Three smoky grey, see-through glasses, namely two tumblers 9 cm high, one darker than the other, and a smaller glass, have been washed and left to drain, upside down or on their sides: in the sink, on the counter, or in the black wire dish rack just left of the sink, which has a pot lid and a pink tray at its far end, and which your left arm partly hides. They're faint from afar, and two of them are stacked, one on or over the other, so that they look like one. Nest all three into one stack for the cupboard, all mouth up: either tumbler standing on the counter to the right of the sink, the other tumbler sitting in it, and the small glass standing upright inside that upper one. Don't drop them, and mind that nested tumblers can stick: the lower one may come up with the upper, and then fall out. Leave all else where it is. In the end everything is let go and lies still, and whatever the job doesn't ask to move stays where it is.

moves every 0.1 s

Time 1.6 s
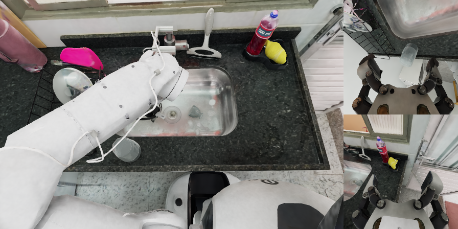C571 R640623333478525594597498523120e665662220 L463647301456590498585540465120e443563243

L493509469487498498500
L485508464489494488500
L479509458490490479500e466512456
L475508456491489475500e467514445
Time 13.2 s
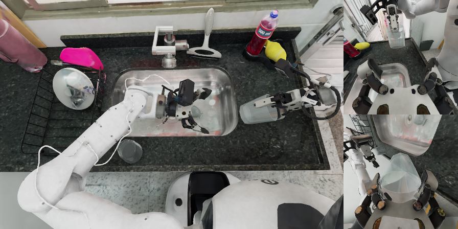C571 R568646302432574498574568503102e667629259 L529641299599508487487504401120e424617242

R544525503503499468490 L396521478512507539500e507360474
R544525501502499468490e502453505 L376523476514506545500e510364460
R543524501502499469490e499453505 L359523474516506550500e514368448
R546525502502499468490 L345522472518505553500e516377436
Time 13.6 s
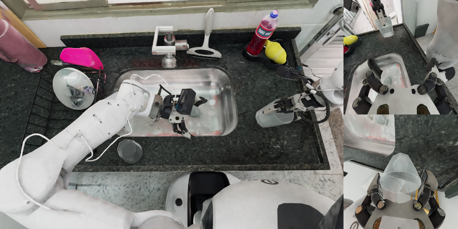C571 R585658302471596499595529507102e667612261 L521648293592531477473508404120e426597243

R541526501501498470490 L335520470519505556500e519385428
R538526501501498473490 L329518468520505557500e524393422
R523522502502500484490 L330515466520505557500e530402422
R509517502501501494490e494482500 L339512464519505555500e536413426
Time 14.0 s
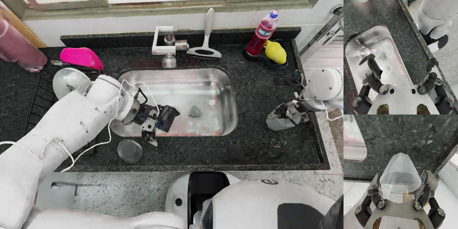C571 R596668302499600500600501509102e663597263 L489657285565572476459507409120e432573234

R504509502 L360508465517505548500e540428437
R503503501 L393505468513505539500e539447453
L446503480507502521500
Re497486497 L478504489503502510500
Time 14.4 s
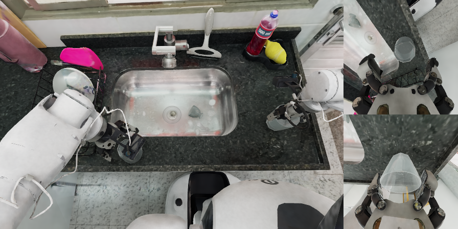C571 R596669302500600499600500509102e663596263 L453660275525596486451500413120e444555219

Re497486497 L490502496501501505500e511491500
R503498503 L497500499e510493504
hold
hold
